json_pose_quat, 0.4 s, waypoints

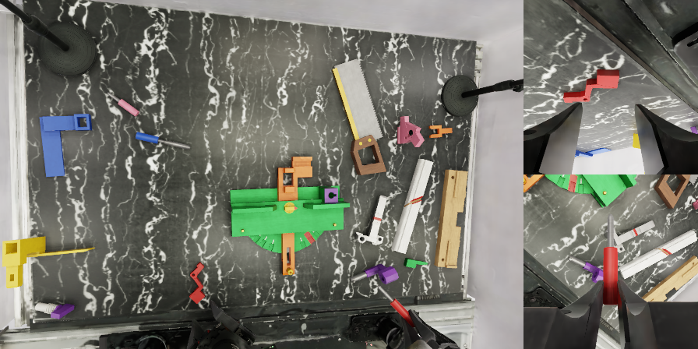R 181 -168 277, 53 24 -81, 76 -57 33, 13. L 96 178 64, 7 12 -99, -74 68 3, 50. Camera 458 179 723, -6 -18 -98, 2 -98 18
{"right": {"position": [0.181, -0.168, 0.277], "rotation": [0.026, 0.832, 0.463, 0.304], "gripper": 0.013}, "left": {"position": [0.096, 0.178, 0.064], "rotation": [0.055, -0.401, 0.914, 0.039], "gripper": 0.050}}

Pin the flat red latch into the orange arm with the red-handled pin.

{"right": {"position": [0.181, -0.169, 0.277], "gripper": 0.000}, "left": {"position": [0.102, 0.186, 0.054], "rotation": [0.085, -0.372, 0.923, 0.044], "gripper": 0.051}}
